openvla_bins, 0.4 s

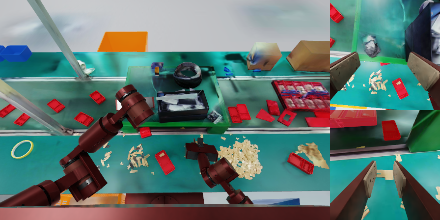R 176 171 778, 7 -26 96, 100 9 -5, 24. L -117 -5 669, -4 14 99, 100 -8 5, 74. Base. Head 0 57. Camera 798, 0 -54 -84

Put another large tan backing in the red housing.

46 166 102 128 86 64 47 128 128 128 128 128 128 255 128 128 128 128 128
